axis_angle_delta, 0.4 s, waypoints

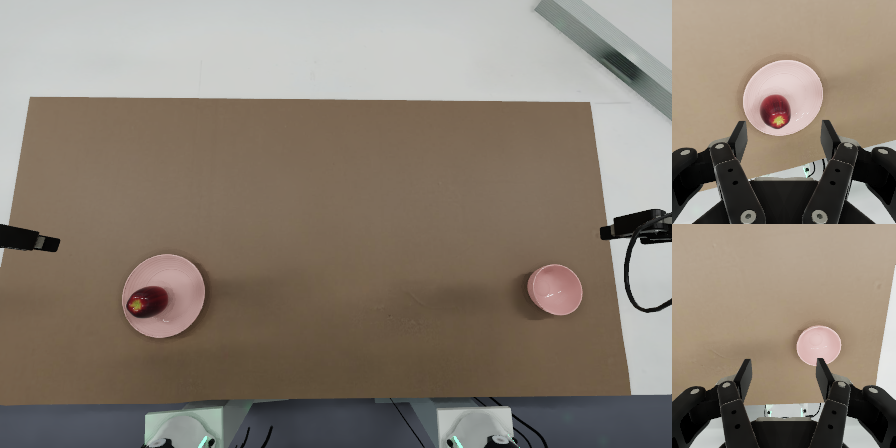R 519 -473 306, -3 6 -100, -10 -99 -6, 67. L 505 465 299, -10 -22 -97, -10 -97 23, 67. Camera 465 3 759, 16 -2 -99, 0 -100 2

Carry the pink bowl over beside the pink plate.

right position: -3.8 -4.3 -5.4; rotation: 0.91 -0.41 0.13 4.7; gripper: 5.2
left position: -2.3 2.4 -6.3; rotation: -0.98 -0.04 -0.18 11.5; gripper: 5.2
